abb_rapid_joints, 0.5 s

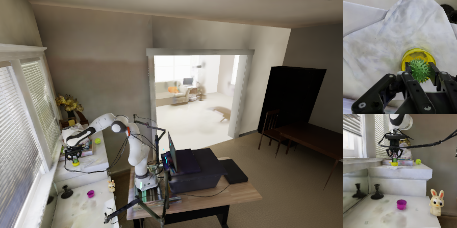R joints -30 12 20 -107 -5 119 55, 597 -127 52, 0 0 -100, 89 45 0, 33. Camera -70 1235 1011, -16 -91 -37, -98 18 0
MoveAbsJ [-30.4,11.9,19.7,-106.8,-4.8,118.6,55.0], vmax, fine, tool0;
g_MoveTo 33.1;

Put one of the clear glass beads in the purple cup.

MoveAbsJ [-30.3,12.4,19.7,-105.9,-5.1,117.6,55.2], vmax, fine, tool0;
g_MoveTo 48.5;
